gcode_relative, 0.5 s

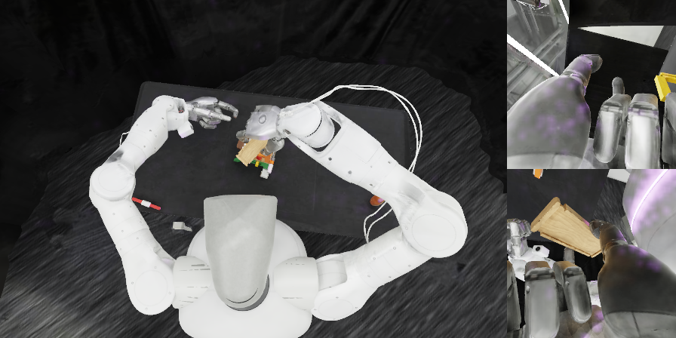R 366 -25 469, 3 9 -100, -56 -83 -9, 40, tips -48 -72 200, -47 -123 201, -24 -78 98, -3 -82 92, 18 -87 80. L 517 62 334, -49 -87 10, 59 -41 -69, 31, tips -45 73 197, -45 112 197, -25 75 101, -5 78 96, 15 80 86. Camera 42 -27 1288, 30 1 -96, 2 -100 -1

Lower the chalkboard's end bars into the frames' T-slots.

T1 G91 G1 X-9.4 Y-14.2 Z-11.7 A-8.2 B-2.1 C4.3 S0.0
T2 G91 G1 X-4.3 Y-28.2 Z-1.9 A4.4 B-3.6 C-7.3 S32.5
